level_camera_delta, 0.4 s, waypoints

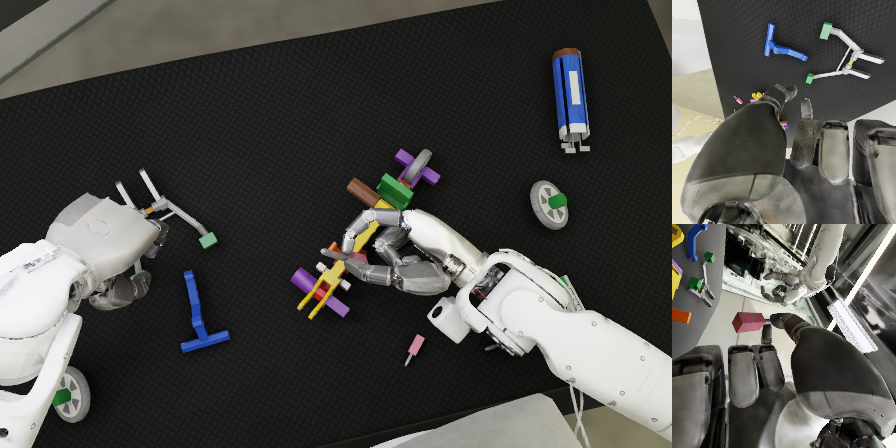R 12 759 162, -98 2 -21, 20 -25 -95, 4, tips -37 -91 190, -36 -101 191, -20 -77 100, 0 -78 94, 18 -84 82. L -224 757 151, 0 100 0, 17 0 99, 16, tips -41 83 192, -40 107 191, -22 77 101, -3 78 96, 16 84 85. Camera 940, 0 97 26, 100 0 0

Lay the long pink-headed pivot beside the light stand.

R495493505498501507496t500500500i500500500r500500500l500500500 L500500500500500500501t500500500i500500500r500500500
